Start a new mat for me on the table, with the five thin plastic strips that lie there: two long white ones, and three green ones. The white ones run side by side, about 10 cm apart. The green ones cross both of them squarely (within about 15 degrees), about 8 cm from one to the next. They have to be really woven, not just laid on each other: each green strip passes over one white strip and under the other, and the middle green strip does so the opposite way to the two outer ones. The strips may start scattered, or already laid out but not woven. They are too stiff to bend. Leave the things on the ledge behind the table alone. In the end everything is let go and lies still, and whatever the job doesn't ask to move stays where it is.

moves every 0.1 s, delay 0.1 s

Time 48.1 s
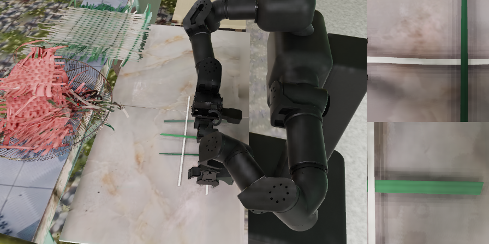C550 R520774457493600501490500400030e525692539 L524774406501598521600501491032e563677337

hold
R501488500500500500506 L501489500500500500505
R500476500500500500506 L501477500500500500505
R499473510 L493470493
R499476523 L490471486
R501480531500500501540 L488473480500500501540
R502482532500500501540 L487475477500500501540
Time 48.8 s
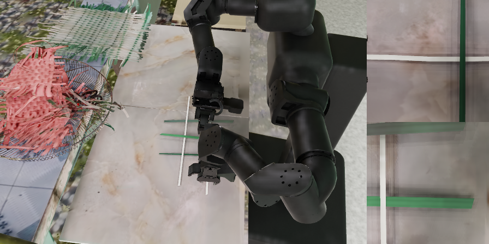C550 R521765463493600501490500401041e526688545 L524763403502598521600500491042e565664336

R502485529500500500536 L489479478499500501536
R502486530500500500517 L490484478499500500518
R502485533500500501507 L491488478500500500508
R502487530 L490490478
R502488530 L495495487
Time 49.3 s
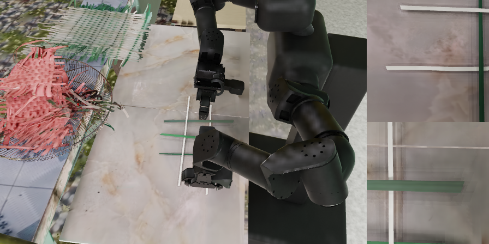C550 R522758479493600501490500401083e532682561 L519754392502598521599501490084e570648338

R502490530 L498499496e499494502
R502492527
R502494519
R501496516
R501498514 L498499500
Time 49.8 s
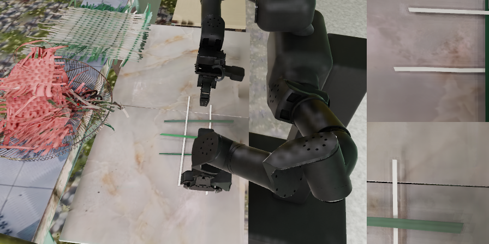C550 R523754492493600501490500401083e539677572 L518753390502598521600500490084e571646339

R501499513
R501499510e506492507
R501499508e505492506
R501498508
R501499507
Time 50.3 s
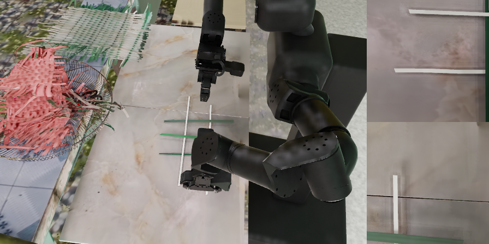C550 R524753497493600501490500401083e543675577 L518753390501598521600501490084e571645339

R500499506
R500499506
R500499505
R501500502
R500500500
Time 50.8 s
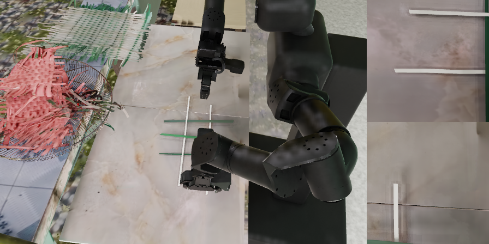C550 R524753499493600501490500401083e545674579 L518753390501598521600501490084e571645339

R500500500
hold
hold
hold
hold
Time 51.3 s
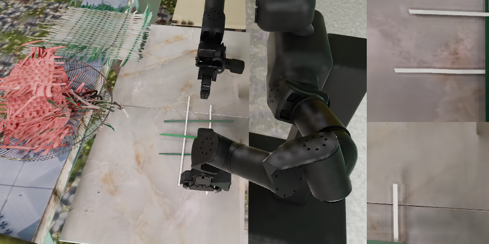C550 R524753500493600501490500401083e545674579 L518753390501598521600501490084e571645339

hold
hold
hold
hold
hold
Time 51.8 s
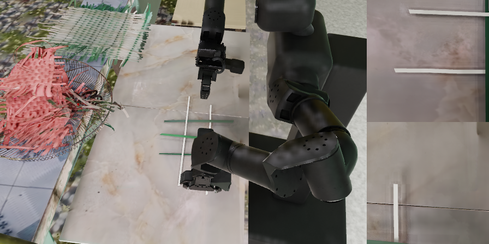C550 R524753500493600501490500401083e545674579 L518753390501598521600501490084e571645339

hold
hold
